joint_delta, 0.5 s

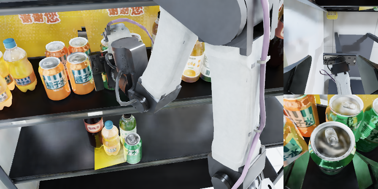R joints 33 107 31 62 16 4, 392 -34 61, 94 26 -22, 27 -96 0, 83. L joints 17 71 101 -93 7 14, 188 276 311, 46 1 -89, 2 -100 0, 87. Camera -164 -32 486, 72 -11 -69, -16 -99 0

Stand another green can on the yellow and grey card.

R498513507499501503495
